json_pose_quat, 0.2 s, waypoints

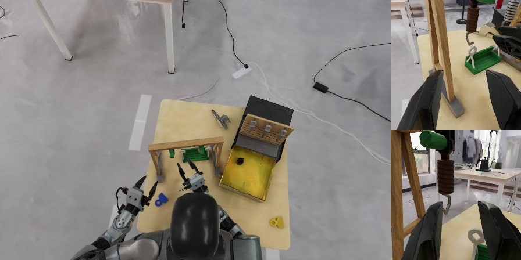R 290 67 148, 79 58 21, 59 -81 0, 33. L 206 182 161, 91 -38 -18, -39 -92 1, 42. Camera 9 22 1073, 42 1 -91, 7 -100 2
{"right": {"position": [0.290, 0.067, 0.148], "rotation": [0.241, -0.598, -0.197, -0.739], "gripper": 0.033}, "left": {"position": [0.206, 0.182, 0.161], "rotation": [0.129, 0.755, -0.150, 0.626], "gripper": 0.042}}

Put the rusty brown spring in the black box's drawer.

{"right": {"position": [0.287, 0.077, 0.147], "rotation": [0.250, -0.596, -0.200, -0.737], "gripper": 0.032}, "left": {"position": [0.206, 0.182, 0.162], "rotation": [0.129, 0.754, -0.150, 0.626]}}
